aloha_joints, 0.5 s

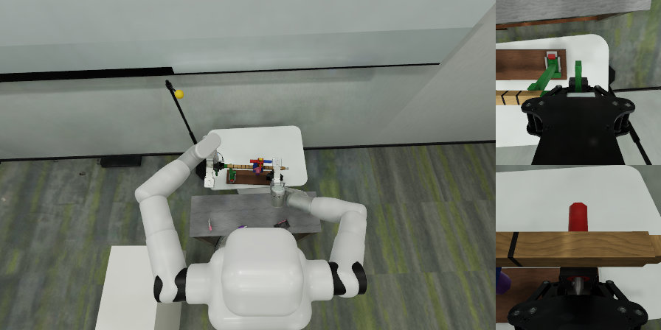R joints 50 27 -97 -80 96 -8 -55, 501 -122 97, 70 -6 -71, -8 -100 0, 24. L joints -81 22 110 -54 28 -56 -48, 505 178 182, 0 0 -100, 8 100 0, 8. Camera 37 14 1368, 38 0 -93, -4 -100 -2
[-1.415, 0.381, 1.927, -0.949, 0.496, -0.985, -0.846, 0.11, 0.881, 0.463, -1.695, -1.391, 1.678, -0.134, -0.954, 0.34]

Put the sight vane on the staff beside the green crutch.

[-1.415, 0.385, 1.926, -0.993, 0.485, -0.931, -0.869, 0.00, 0.878, 0.463, -1.698, -1.390, 1.676, -0.135, -0.953, 0.00]
